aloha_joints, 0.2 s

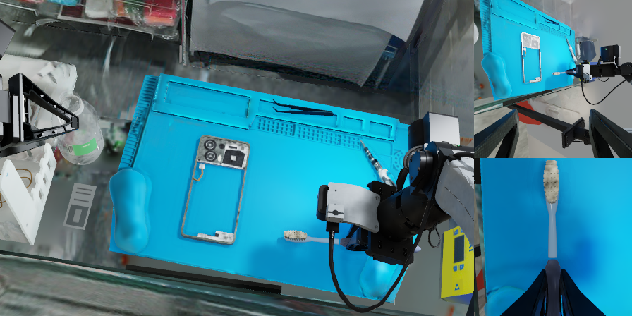R joints 0 111 70 -50 -19 -90, 337 -197 28, -1 32 -95, 100 0 -1, 14. L joints 13 85 82 -71 50 -1, 316 189 265, 35 -71 -61, -5 -66 75, 65. Camera 0 3 852, 47 -2 -88, 12 -99 9
[0.220, 1.475, 1.434, -1.239, 0.878, -0.024, 0.66, -0.002, 1.932, 1.229, -0.877, -0.329, -1.569, 0.14]

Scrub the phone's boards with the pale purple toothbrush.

[0.220, 1.475, 1.434, -1.239, 0.878, -0.024, 0.66, -0.004, 1.937, 1.224, -0.871, -0.327, -1.581, 0.00]
